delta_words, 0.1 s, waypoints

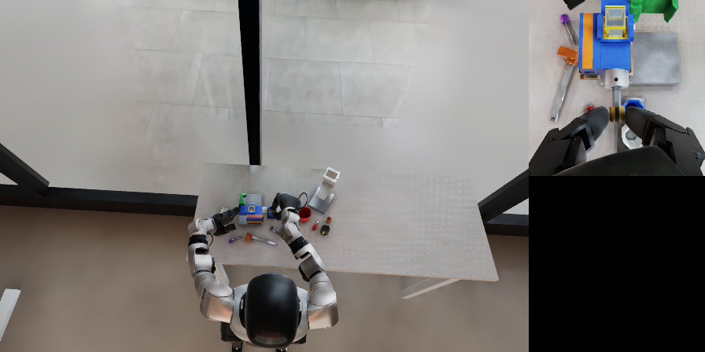R 50 1153 481, -48 88 2, 1 -2 100, 15, tips -11 72 126, -11 95 124, -47 42 59. L -103 1154 478, 87 -11 48, -12 89 44, 28, tips 7 66 124, 8 101 131, 45 42 56. Camera 1254, 1 88 48, 100 -1 0

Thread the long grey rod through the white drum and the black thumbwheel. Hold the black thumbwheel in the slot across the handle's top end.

R left 11 tipnear 1 close 13i500500500 L right 0 tipright 1 close 13i500501500
